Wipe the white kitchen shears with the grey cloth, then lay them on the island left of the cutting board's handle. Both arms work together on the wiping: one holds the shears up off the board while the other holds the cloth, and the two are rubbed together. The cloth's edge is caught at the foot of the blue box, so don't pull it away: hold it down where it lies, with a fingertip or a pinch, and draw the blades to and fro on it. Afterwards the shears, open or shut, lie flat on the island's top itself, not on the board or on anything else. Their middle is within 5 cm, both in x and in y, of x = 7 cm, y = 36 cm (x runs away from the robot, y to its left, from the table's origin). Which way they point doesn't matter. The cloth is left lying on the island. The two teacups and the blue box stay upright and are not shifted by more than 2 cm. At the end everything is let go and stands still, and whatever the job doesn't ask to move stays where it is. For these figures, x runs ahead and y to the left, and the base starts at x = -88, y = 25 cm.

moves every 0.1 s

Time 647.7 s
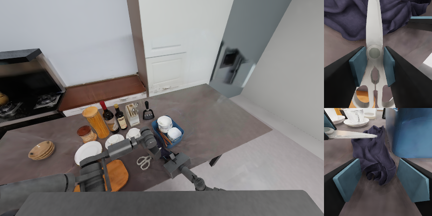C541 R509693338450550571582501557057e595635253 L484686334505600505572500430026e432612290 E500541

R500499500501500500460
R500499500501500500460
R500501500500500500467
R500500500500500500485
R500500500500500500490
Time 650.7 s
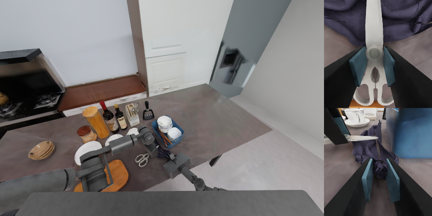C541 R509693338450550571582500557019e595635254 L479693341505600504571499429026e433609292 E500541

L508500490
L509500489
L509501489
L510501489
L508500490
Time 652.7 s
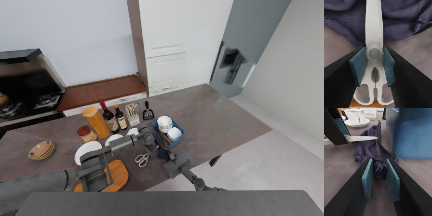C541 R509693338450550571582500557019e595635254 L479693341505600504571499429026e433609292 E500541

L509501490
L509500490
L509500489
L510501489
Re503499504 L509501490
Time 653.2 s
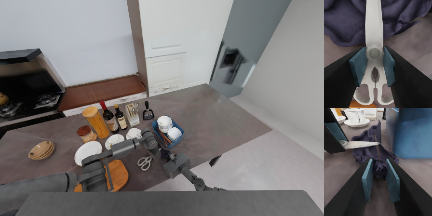C541 R509693338450550571582501557019e596635254 L484693336505600504571500429026e435611290 E500541

Re503499505 L500500499
L493500507
L491500511
L490500511
L491500510
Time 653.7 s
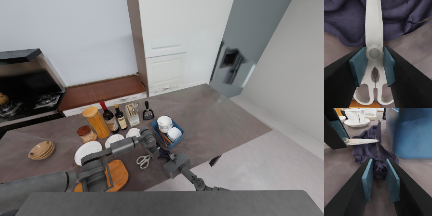C541 R509693338450550571582500557019e596635255 L481693339504600504570500429026e434609292 E500541

L491500510
L491500510
L490500510
L490500511
L491500510
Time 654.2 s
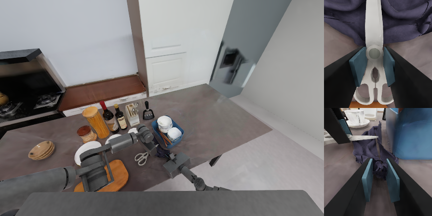C541 R509692338450549571582500557019e596635256 L476694345505600504570499429026e433607294 E500541

L498500501
L506500492
L509501489
L510501489
L509500490
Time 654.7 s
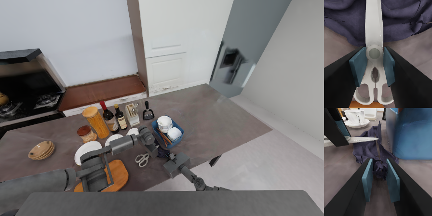C541 R509692338450549571582500557019e596635256 L479694341505600504571499429026e433608292 E500541

L508500490
L509501489
L510501488
L509501488
L508501490
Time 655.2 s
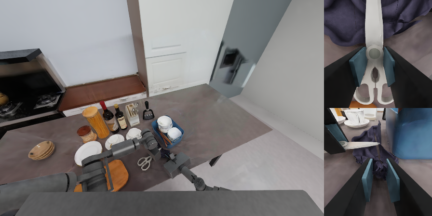C541 R509693338450549571582500557019e596635256 L484694336505600505571500429026e434611290 E500541

R500500500500500500537 L503494494
R500500500500500500537 L499488497
R500500500500500500524 L497489499
R500499500500500500505 L498489498
R500497500 L497487498
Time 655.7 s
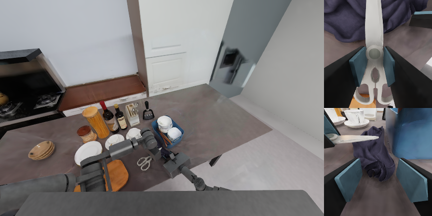C541 R509692338450549571582501557055e596635256 L484688334505600504570500429026e433612289 E500541

R500497500 L498488499
R501493499 L498490499
R502488498 L498491499e498504497
R502486497 L498491499
R502487497 L499491498
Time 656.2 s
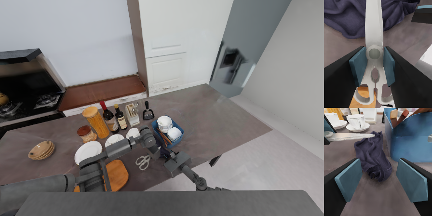C541 R510687337450549571582501557055e599635255 L483683333505600504570500429026e431613289 E500541

R503490495 L499493499
R505493494 L499496499
R505495494 L499497499
R504496495 L500497500
R503496496 L500497500
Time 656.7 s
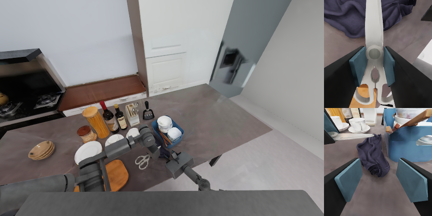C541 R512684335450549571582501557055e603635253 L482680333505600504570500429026e431613289 E500541

R503496496 L499498499
R503496496 L499498500
R503497497 L499498500
R502497497
R502497497 L500499500
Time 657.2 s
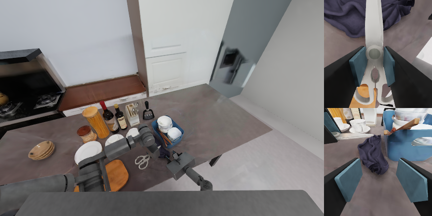C541 R513682333450549571582501557055e605635252 L482680333505600504570500429026e431614289 E500541

R502498497 L500498499
R502498498
R501498498 L500499500
R501498498
R502498499 L499499500
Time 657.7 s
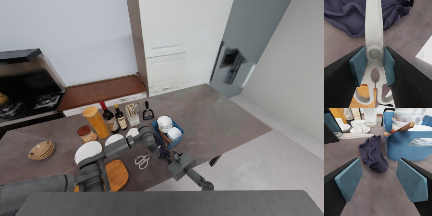C541 R514681332450549571582501557055e606635251 L482679333505600504570500429026e431614289 E500541

R501499499
R501499498 L500499500
R501498498
R501498498 L500499500
R502498499
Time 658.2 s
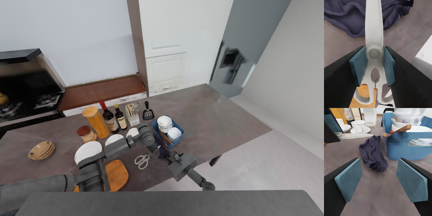C541 R515680331450549571582501557055e607635251 L482678333505600504570500429026e430614289 E500541

R502499499 L500499500
R501499498 L499498500
R501498498
hold
hold
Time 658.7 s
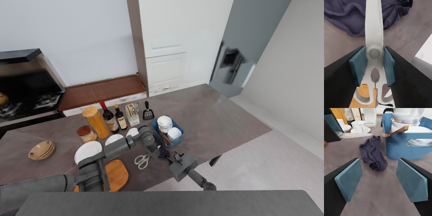C541 R516679331450549571582501557055e608635250 L482678333505600504570500429026e430614289 E500541

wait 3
L499499501e499501500
L496499503500500499490e497502499
L492498505e495503499
L488497508499500498490e493503499
L483497510499500497490e492504498
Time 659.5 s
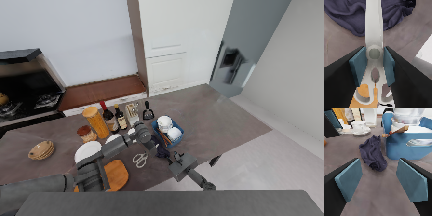C541 R516679331450549571582501557055e608635250 L478677335508600503570497429026e428615289 E500541

L477496513499499497490e489506497
L472496514499499496490e488506497
L467495516500499496490e487507496
L460496516500498496490e486507495
L454496515500498496490e485507494
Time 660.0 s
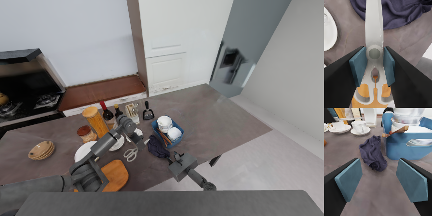C541 R516679331450549571582501557055e608635250 L460674343515599503571492430025e421618287 E500541

L448496514501497496490e484507494
L443497512501497496490e484507493
L437498508501496497490e484507492
L433498503502495498490e484507491
L429498498503495498490e484508489
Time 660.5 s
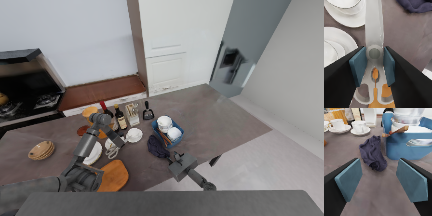C541 R516679331450549571582501557055e608635250 L431673347519598507574490433026e414621283 E500541

L427499492503495499490e485507489
L426500485502494499490e486506489
L427500478502494500490e486506489
L429500472502493501490e487506489
L433500465502493501490e489505489
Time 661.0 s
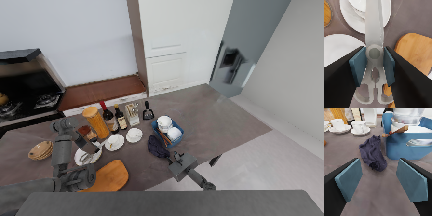C541 R516679331450549571582501557055e608635250 L389672336519597514581493441026e406625277 E500541

L437500460502493501490e490505489
L443500457502493501490e490504490
L449500454501493501490e491503491
L455499452501493502490e492503491
L462499452501493502490e493503492
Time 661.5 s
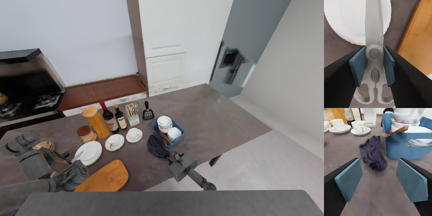C541 R516679331450549571582501557055e608635250 L361672312514597519587497451026e402627271 E500541

L469500453500494501490e494502493
L475499456500495501490e495502494
L481498461500495502490e496502494
L486499465500495501490e497502495
L490499470500496501490e498501496
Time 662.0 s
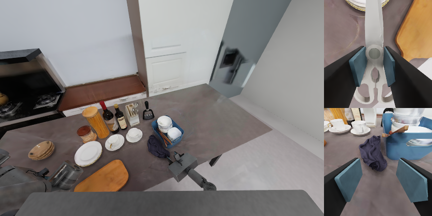C541 R516679331450549571582501557055e608635250 L351671291510598520591499459026e399628268 E500541

L493499477500497501490e498501497
L495500484e499500498
L497500490500499500490e499500499
L499500496e500500499
hold
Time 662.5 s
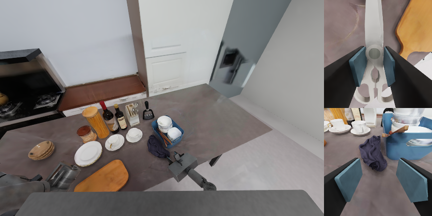C541 R516679331450549571582501557055e608635250 L349671284509598520592499461026e399628267 E500541

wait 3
L500505501
L501512501
L502514501500501500490
L502514501500502500490
L501514501
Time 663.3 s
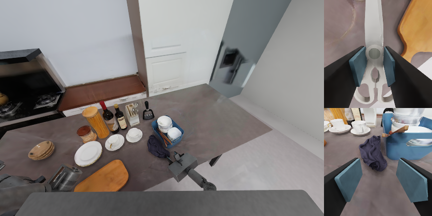C541 R516679331450549571582501557055e608635250 L349677285509598520592500460026e401630266 E500541

L501511500
L501511500500501500490
L501513501500502500490
L501514500
L501513500500502500490
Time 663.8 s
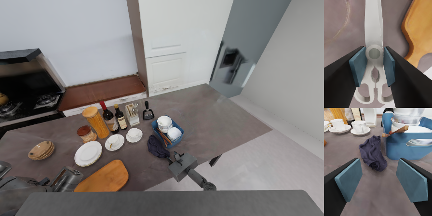C541 R516679331450549571582501557055e608635250 L349684285509598519591500458026e402631263 E500541

L501514500
L501511501
L501510501
L501513501500502500490
L502514500
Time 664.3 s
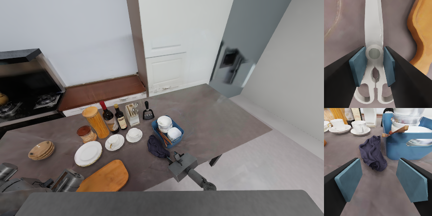C541 R516679331450549571582501557055e608635250 L350691285510598519590500456026e403632261 E500541

L502514500
L501514501500501500490
L501511500
L501506500
L500505500
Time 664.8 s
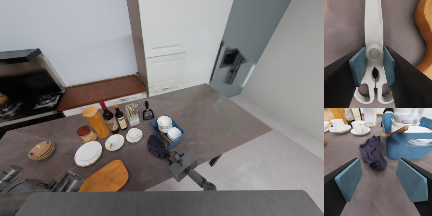C541 R516679331450549571582501557055e608635250 L350696286510598519589500455026e404633260 E500541

L500504500
L500503500
L500502500500501500531
L500501500500501500531
L500500500500500500523
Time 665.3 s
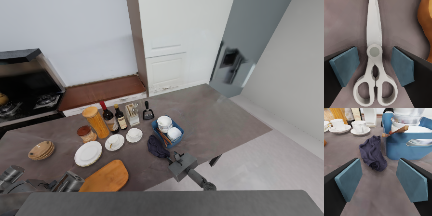C541 R516679331450549571582501557055e608635250 L350697286510598519589500454053e404633259 E500541

hold
hold
hold
hold
L500494500500500500515
L500488500500500500515
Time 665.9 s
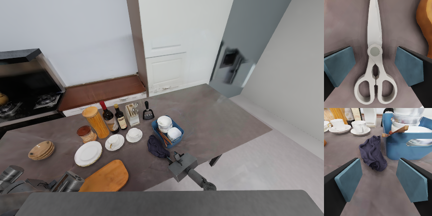C541 R516679331450549571582501557055e608635250 L350696286510598520589500454067e404633259 E500541

L500486500500500500506
L500486500
L500486500
L499486501
L499486501
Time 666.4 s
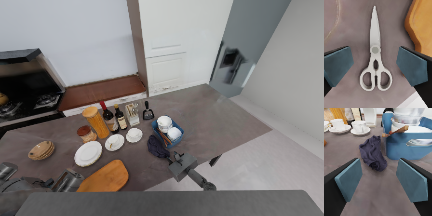C541 R516679331450549571582501557055e608635250 L350688286510598520589500454070e403632261 E500541

L500486500
L500492500
L499497501
hold
hold
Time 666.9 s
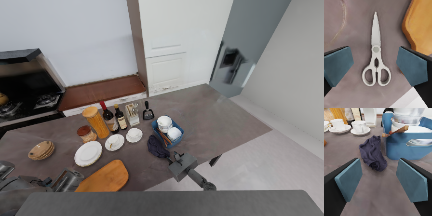C541 R516679331450549571582501557055e608635250 L350685286510598520589500454070e403631263 E500541

hold
hold
hold
hold
hold
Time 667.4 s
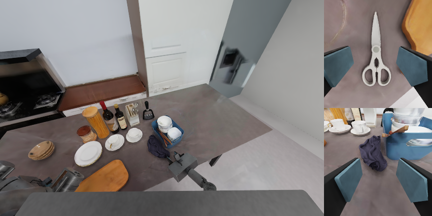C541 R516679331450549571582501557055e608635250 L350685286510598520589500454070e403631263 E500541

hold
hold
hold
hold
hold
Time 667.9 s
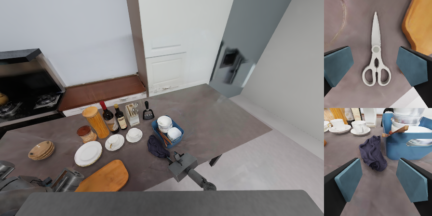C541 R516679331450549571582501557055e608635250 L350685286510598520589500454070e403631263 E500541

done
